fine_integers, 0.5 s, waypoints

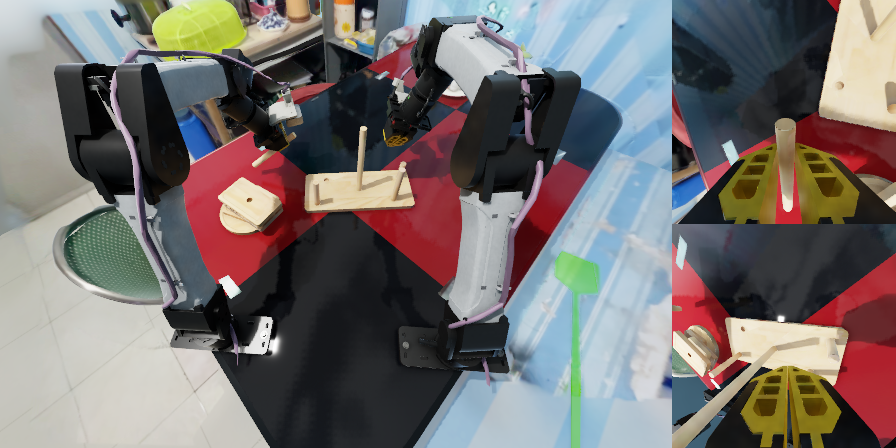R 454 -116 139, 6 36 -93, 14 -93 -35, 0. L 475 168 114, 33 -41 -85, -92 -34 -20, 14. Camera -53 -23 552, 52 6 -85, 7 -100 -3
45363,-11569,13876,-27697,-1811,-1143,0,47491,16804,11423,23313,-17241,8009,1429

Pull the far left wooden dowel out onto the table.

44922,-11844,12830,-27712,-1920,-729,0,46201,19877,4368,24304,-19195,2287,0
